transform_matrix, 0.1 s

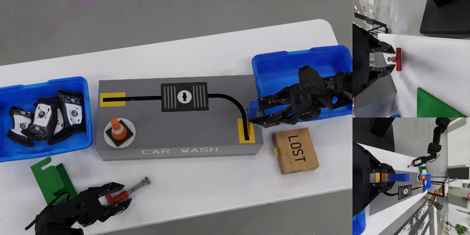R 456 -183 226, 10 79 -60, 99 -12 0, 24. L 346 193 22, 27 -65 -71, 92 38 1, 39. Camera 139 71 1118, 36 -6 -93, -16 -99 0
right matrix: 0.072 0.992 0.100 0.456 0.600 -0.123 0.791 -0.183 0.797 0.003 -0.604 0.226; gripper: 0.024
left matrix: -0.268 0.925 0.271 0.346 0.660 0.381 -0.648 0.193 -0.702 0.005 -0.712 0.022; gripper: 0.039

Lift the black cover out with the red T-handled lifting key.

right matrix: 0.072 0.992 0.099 0.456 0.600 -0.122 0.791 -0.183 0.797 0.002 -0.604 0.226; gripper: 0.000
left matrix: -0.253 0.926 0.281 0.344 0.626 0.378 -0.682 0.198 -0.738 0.003 -0.675 0.019; gripper: 0.035
